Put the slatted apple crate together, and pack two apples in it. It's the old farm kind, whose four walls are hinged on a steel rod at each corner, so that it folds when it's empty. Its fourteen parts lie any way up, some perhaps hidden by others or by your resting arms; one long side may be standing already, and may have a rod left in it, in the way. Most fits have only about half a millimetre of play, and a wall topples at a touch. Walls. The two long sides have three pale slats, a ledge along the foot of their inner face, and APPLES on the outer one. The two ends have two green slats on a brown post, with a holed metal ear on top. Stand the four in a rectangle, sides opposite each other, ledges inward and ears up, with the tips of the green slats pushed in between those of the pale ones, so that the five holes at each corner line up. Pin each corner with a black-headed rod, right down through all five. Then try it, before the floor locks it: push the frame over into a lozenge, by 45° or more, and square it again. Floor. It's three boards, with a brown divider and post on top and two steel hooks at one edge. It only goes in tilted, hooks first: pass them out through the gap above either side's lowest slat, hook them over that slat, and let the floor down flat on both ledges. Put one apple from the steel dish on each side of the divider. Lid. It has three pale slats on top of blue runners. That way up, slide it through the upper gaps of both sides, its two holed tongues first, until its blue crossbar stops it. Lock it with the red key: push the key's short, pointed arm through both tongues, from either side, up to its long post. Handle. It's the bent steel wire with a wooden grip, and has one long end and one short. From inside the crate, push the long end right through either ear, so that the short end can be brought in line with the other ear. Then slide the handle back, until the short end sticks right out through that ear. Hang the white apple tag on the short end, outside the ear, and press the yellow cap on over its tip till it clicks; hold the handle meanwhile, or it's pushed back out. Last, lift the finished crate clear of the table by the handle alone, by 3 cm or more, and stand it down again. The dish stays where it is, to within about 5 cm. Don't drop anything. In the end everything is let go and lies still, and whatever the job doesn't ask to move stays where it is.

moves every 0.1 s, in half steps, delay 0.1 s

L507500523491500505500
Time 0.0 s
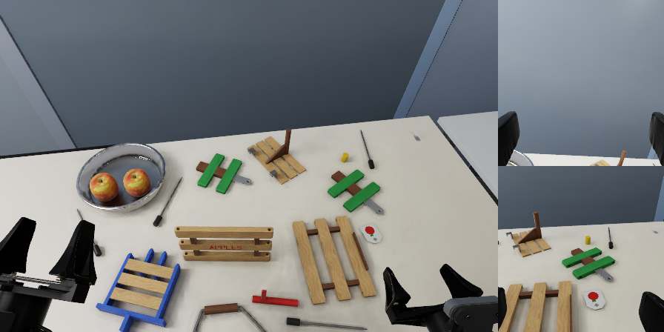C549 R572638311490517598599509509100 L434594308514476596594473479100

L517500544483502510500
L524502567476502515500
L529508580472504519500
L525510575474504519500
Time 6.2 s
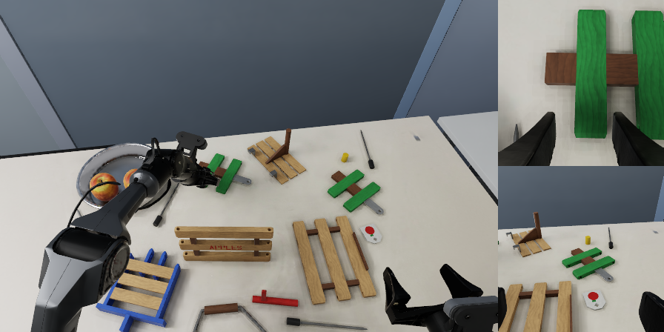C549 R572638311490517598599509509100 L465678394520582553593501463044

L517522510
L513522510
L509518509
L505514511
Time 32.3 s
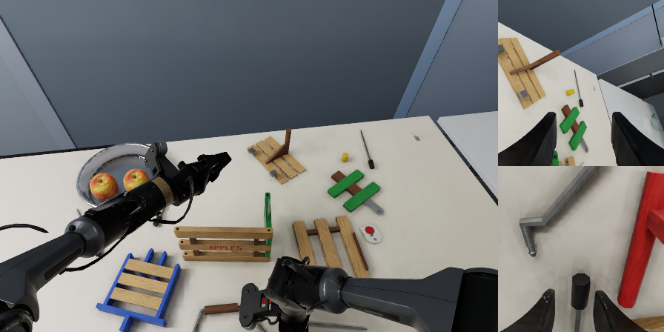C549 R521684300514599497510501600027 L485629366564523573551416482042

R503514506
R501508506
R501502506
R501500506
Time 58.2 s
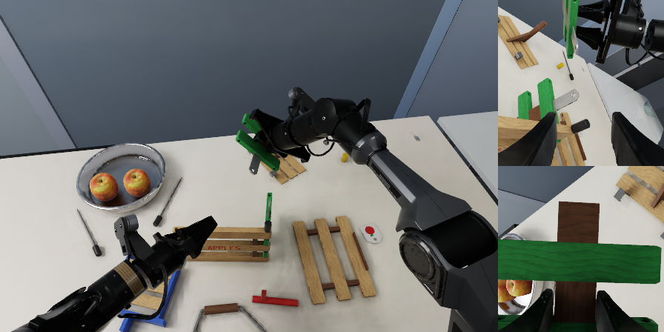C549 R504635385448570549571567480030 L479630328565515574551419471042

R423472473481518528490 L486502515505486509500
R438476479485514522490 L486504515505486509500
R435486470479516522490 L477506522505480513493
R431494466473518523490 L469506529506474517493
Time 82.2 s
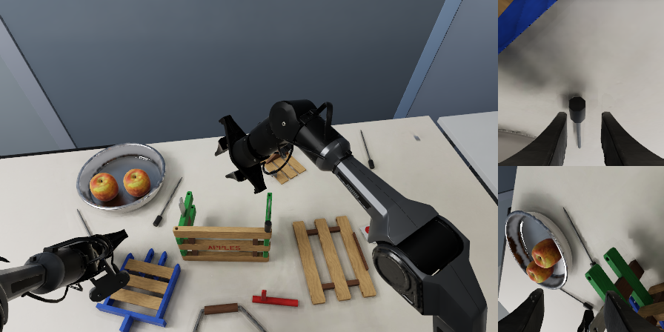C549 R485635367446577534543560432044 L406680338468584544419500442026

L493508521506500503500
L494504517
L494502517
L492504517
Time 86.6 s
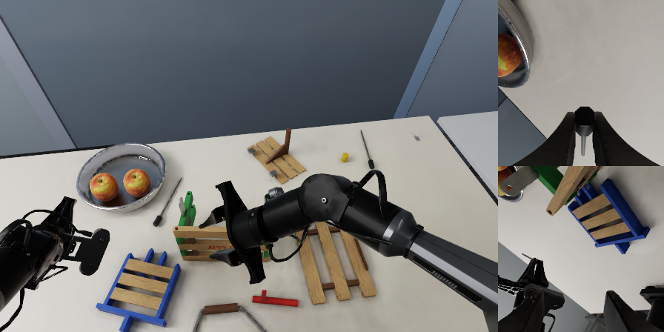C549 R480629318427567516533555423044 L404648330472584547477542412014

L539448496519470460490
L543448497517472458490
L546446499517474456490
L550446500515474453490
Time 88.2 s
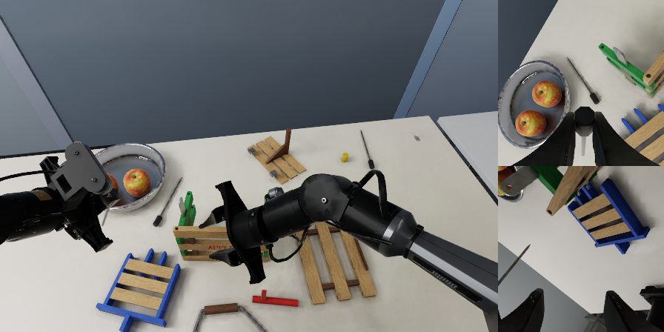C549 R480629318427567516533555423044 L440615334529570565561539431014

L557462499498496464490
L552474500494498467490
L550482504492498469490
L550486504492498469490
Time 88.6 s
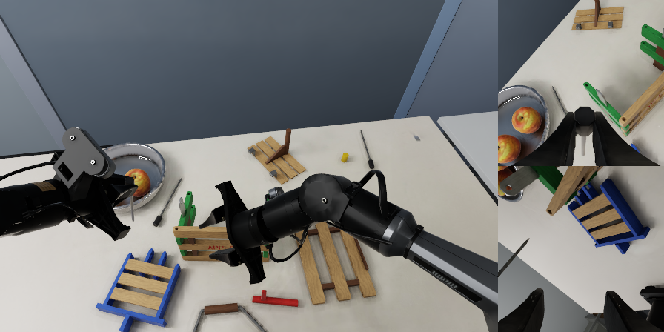C549 R480629318427567516533555423044 L449609334541563566569525433014

L540490503493498475490
L534496504492498479490
L530498505492498483490
L527500507492498485490
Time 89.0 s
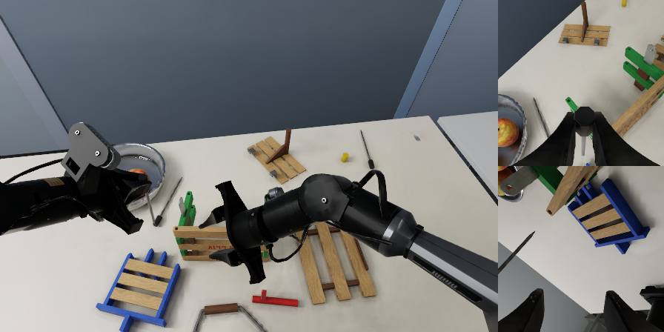C549 R480629318427567516533555423044 L455608335549560563573512432014

L523500507494498485490
L523500507494498485490
L523500507494498485490
L521500507495498487490
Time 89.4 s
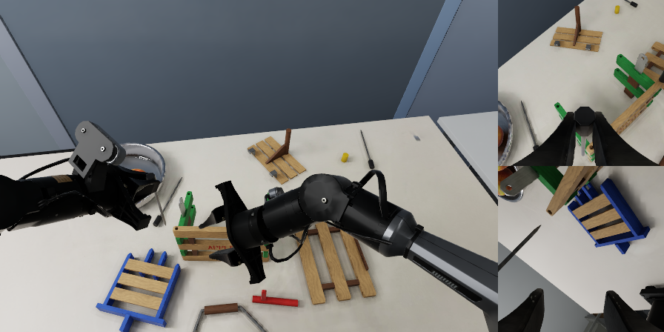C549 R480629318427567516533555423044 L458609335552559562573506432014

L515498506497498492490
L509496505499498494490
L507498505
L506496503
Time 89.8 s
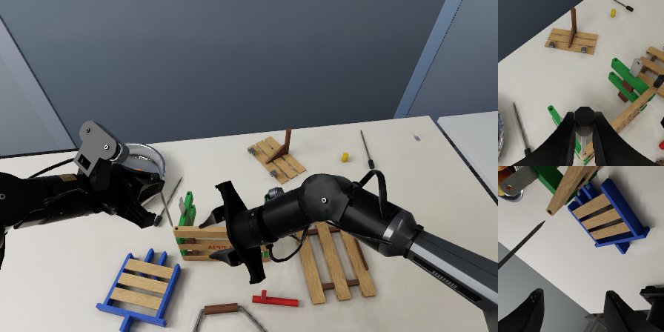C549 R480629318427567516533555423044 L460609336554558561574503432014

L506496503
L506496503
L506496503
L504498502
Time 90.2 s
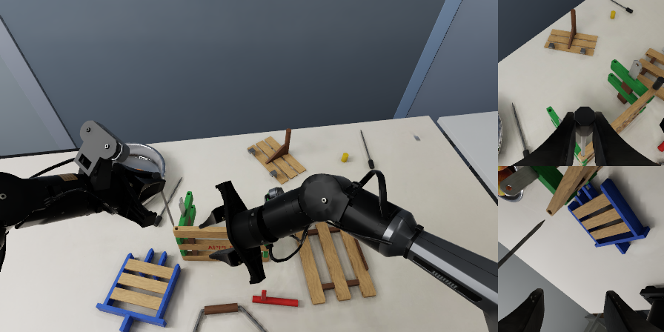C549 R480629318427567516533555423044 L460609336554558561574502433014

hold
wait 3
L500506502
L502512502
L502518502
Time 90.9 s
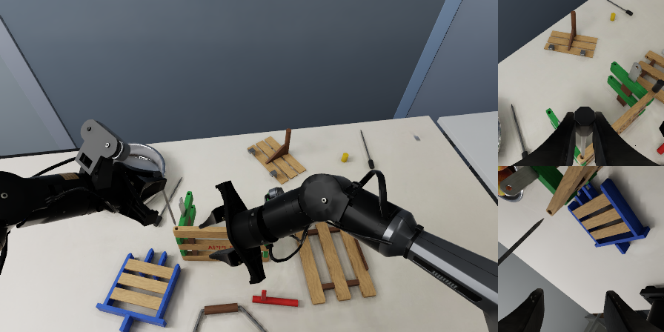C549 R480629318427567516533555423044 L461609336554557562575501433014

L502524500
L500528498
L500528498
L498524498
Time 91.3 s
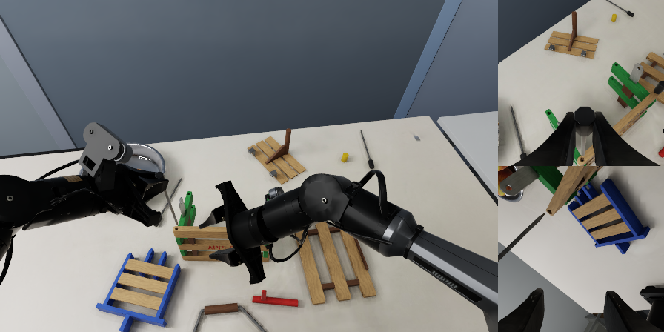C549 R480629318427567516533555423044 L461611337554557562575501434014

L498524498
L498524498
L498522498
L499522494
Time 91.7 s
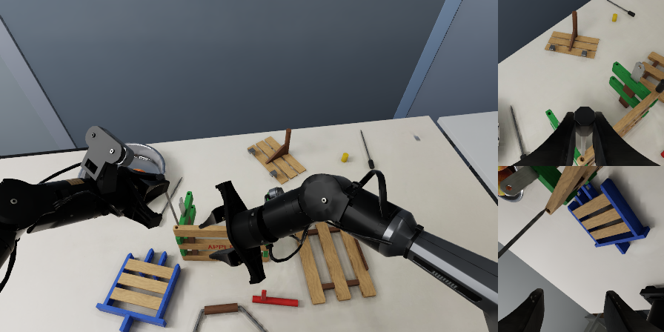C549 R480629318427567516533555423044 L461612337554556563575502434014

L499520494
L499520492
L499522492496502504490
L499522492496502504490
L499520492496502504490
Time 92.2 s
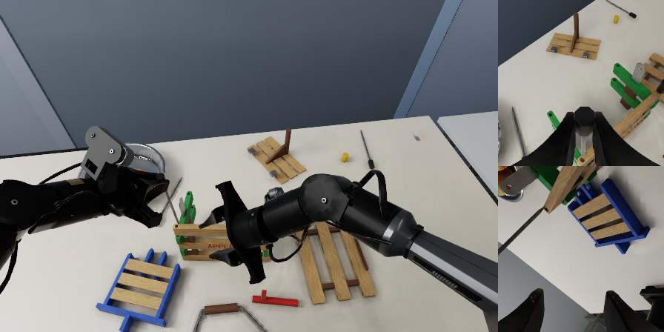C549 R480629318427567516533555423044 L461612338554555563575502434014

L501518490494502503490
L501518492494502503490
L501516492
L501516494
L501514494
L498512496
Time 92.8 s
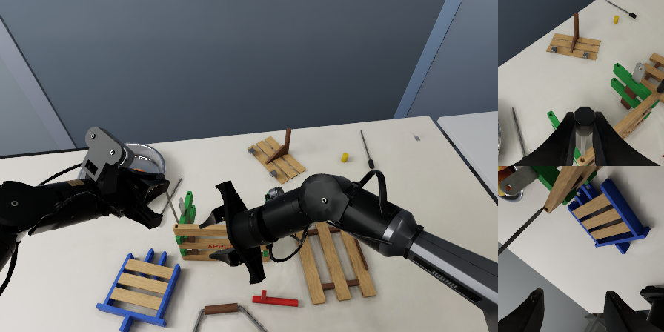C549 R480629318427567516533555423044 L461612337554555564575503434014

L498512498
L498512498
L498512498
L498512498
L498512498
L498510498
L498512498
L498512498
L498512498
L498502500
L498492502494502503490
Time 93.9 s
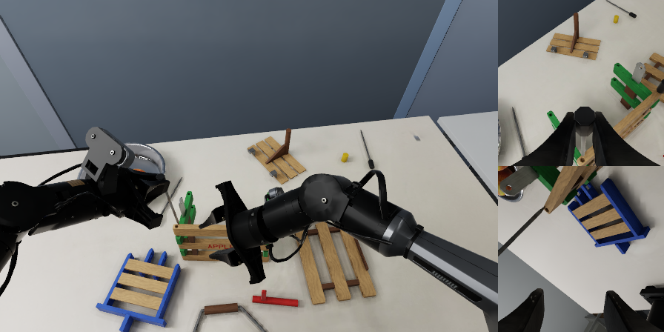C549 R480629318427567516533555423044 L461612337554555564575502434014

L498494502494504503490
L498494504496504504490
L497494506
L498496504
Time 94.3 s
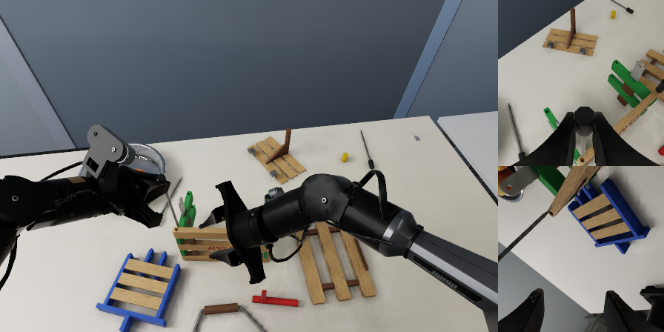C549 R480629318427567516533555423044 L461612337554558561574501433014

L498494504
L495494505
L498496504
L498496504
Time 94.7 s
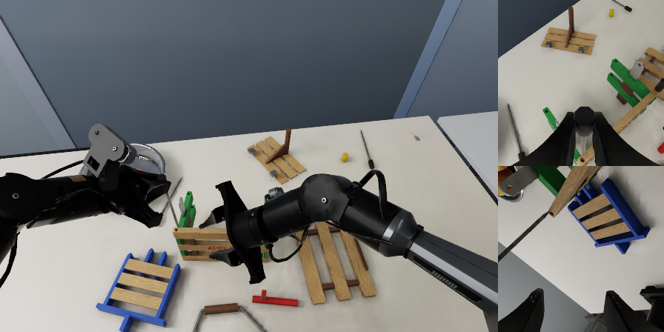C549 R480629318427567516533555423044 L462612337555558560574501432014

L498496504
L498496502
L498496502
L498496502
L498496502
L498496502
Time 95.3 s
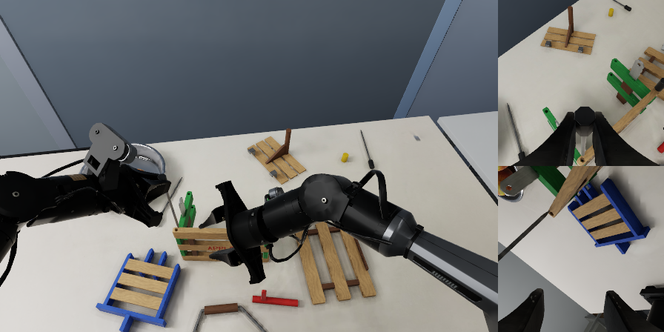C549 R480629318427567516533555423044 L462612337555559560573501432014

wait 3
L498494498
L497492494504498500490
L497492494
L499494494
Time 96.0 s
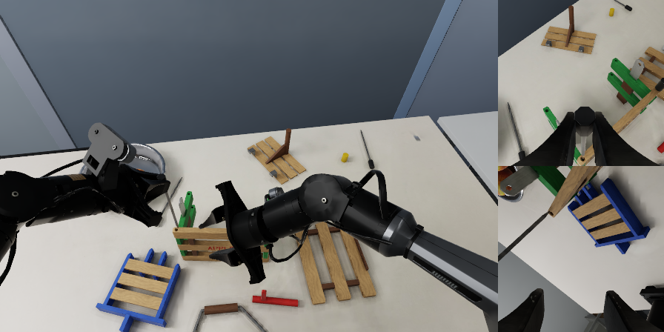C549 R480629318427567516533555423044 L461612337554559560574501432014

L499492494
L502482496506498497490
L502480498506498499490
L502480498506498499490
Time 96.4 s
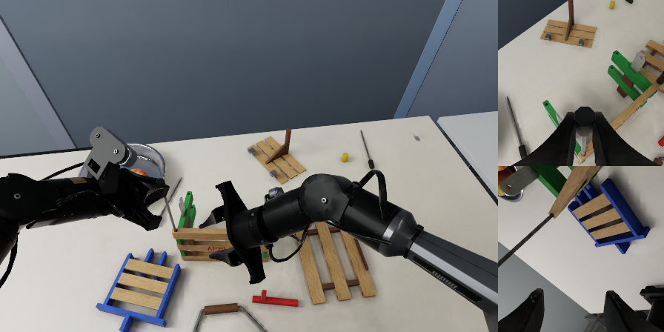C549 R480629318427567516533555423044 L461614336553561559574500432014

L502482498506500497490
L502482500506500499490
L504486502
L504488502
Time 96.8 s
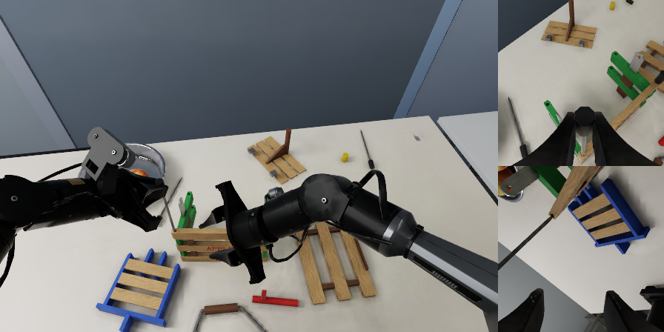C549 R480629318427567516533555423044 L460613336553560559574501432014

L502490504
L502492504
L502494504
L502494502
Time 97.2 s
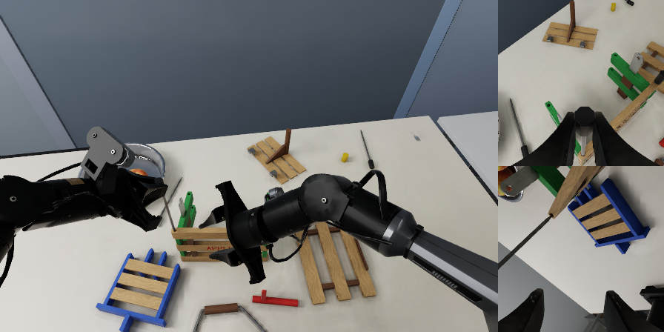C549 R480629318427567516533555423044 L460613336553560560574502433014

L502494502
L502496500
hold
hold
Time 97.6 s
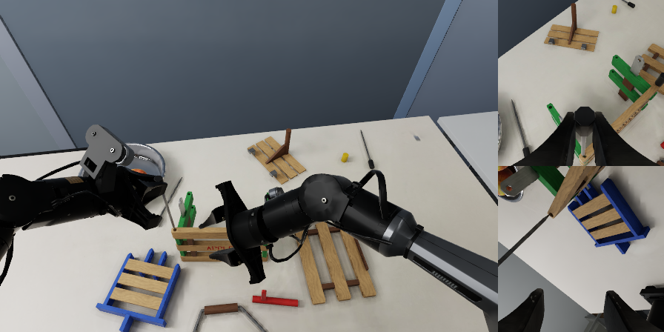C549 R480629318427567516533555423044 L460612336553559561574503433014

hold
L502498498500500498490
L504496496500500496490
L502496498
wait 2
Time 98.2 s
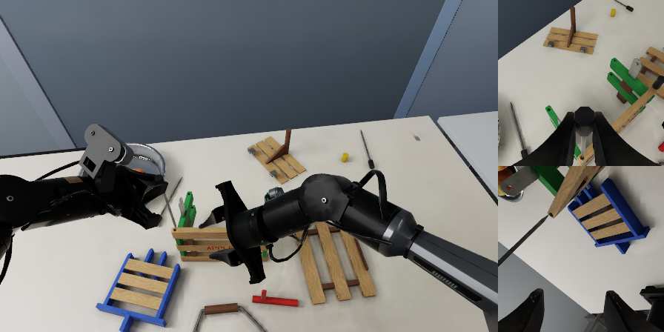C549 R480629318427567516533555423044 L461611336554558561574502433014

hold
L498504500
L498504500
L500504498
L500504498
L500504500
hold
hold
hold
L498502500
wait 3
